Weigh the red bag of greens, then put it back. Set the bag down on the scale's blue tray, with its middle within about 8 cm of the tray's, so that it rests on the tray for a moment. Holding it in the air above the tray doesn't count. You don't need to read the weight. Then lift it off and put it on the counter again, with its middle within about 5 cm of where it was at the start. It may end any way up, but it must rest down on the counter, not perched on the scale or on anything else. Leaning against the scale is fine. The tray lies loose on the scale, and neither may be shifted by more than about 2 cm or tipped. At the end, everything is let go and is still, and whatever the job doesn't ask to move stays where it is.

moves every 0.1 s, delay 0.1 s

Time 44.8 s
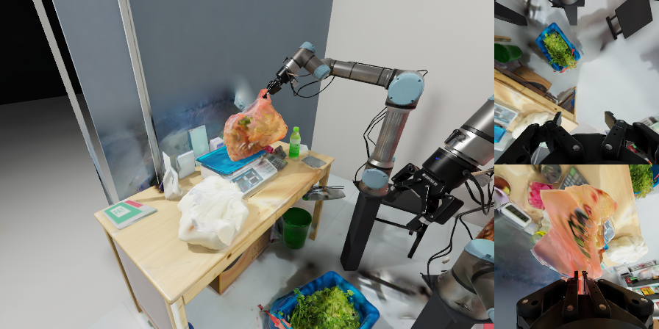C529 R522568557432572487520501402011 L588591353454589501500501400087

R487481497502499502490
R486480496502499502490
R487483497502499502490
R486483496502499502490
R485483496502499502490
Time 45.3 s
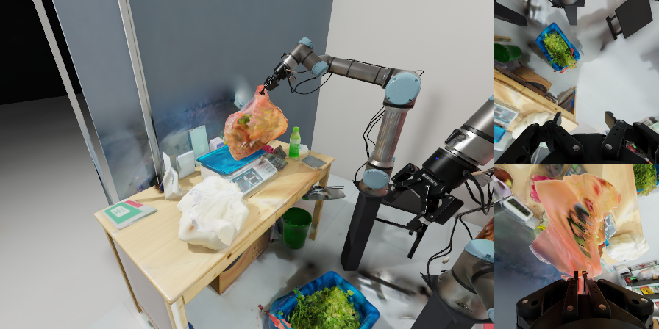C529 R518563556431571487521503402011 L588591353454589501500501400087

R485484496502499502490
R484485496502498503490
R482485496503498503490
R485488496502498503490
R489487497502499502490
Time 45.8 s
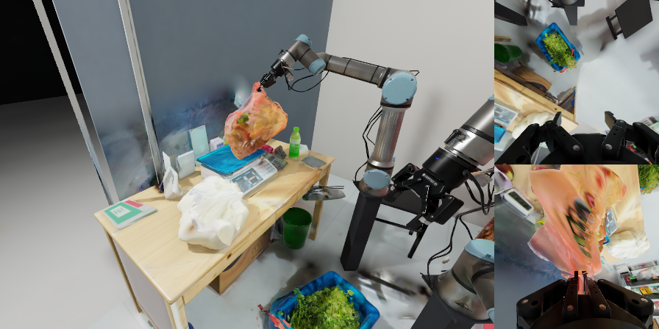C529 R513559555430570488522505403011 L588591353454589501500501400087

R493486498
R496482499
R498479500
R499482500
R500481500
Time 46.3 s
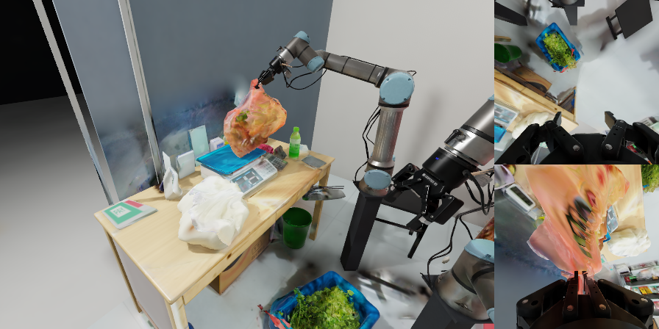C529 R511555554429570488523507403011 L588591353454589501500501400087

R500479500
R500477500
R500475500
R500479500
R500478500
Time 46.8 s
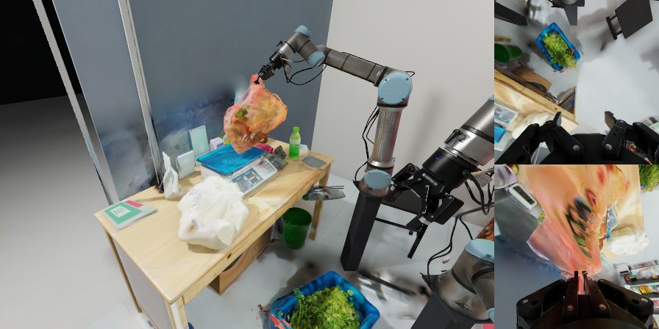C529 R511549554429570488523507403011 L588591353454589501500501400087

R500478500
R500476500
R500481500
R500486500
R500491500
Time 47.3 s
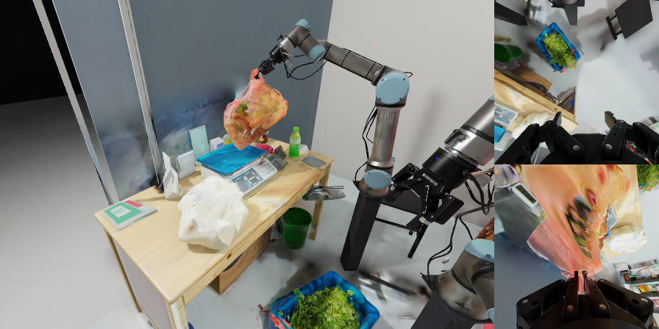C529 R511543554429570488523507403011 L588591353454589501500501400087

R500495500
R500496500
R500497500
R500498499
R500500500
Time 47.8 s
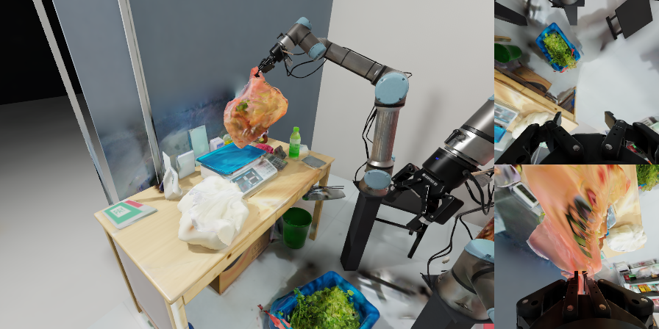C529 R511542554429569488523507403011 L588591353454589501500501400087

R500500500
R500501500
R501506479500496500490
R506518428500486500490
R518535364500473500490
R518531374500475500490
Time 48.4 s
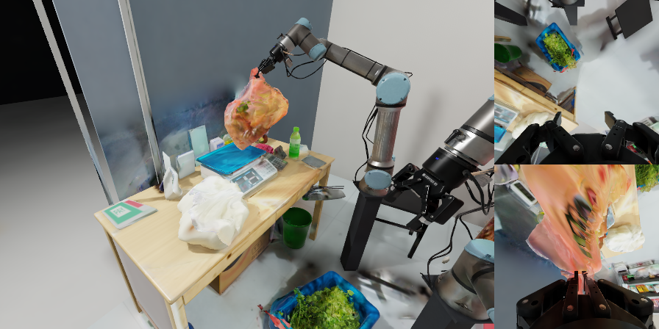C529 R511544545430569484529507405011 L588591353454589501500501400087

R516525401500480500490
R530533378500475500490
R544539361500471500490
R540534380500475500490
R541531393500477500490
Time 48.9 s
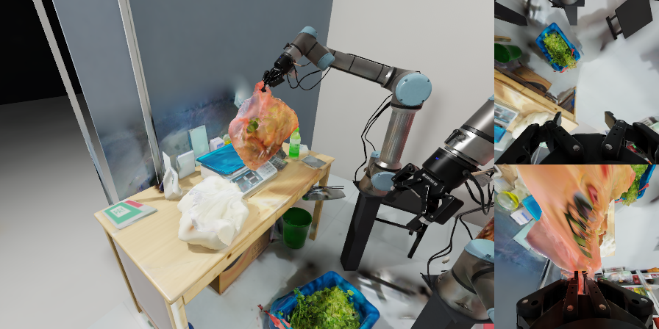C529 R519554506437569465554507416011 L588591353454589501500501400087

R530521431500485500490
R520513458500491500490
R511507477500495500490
R506504489
R503502495
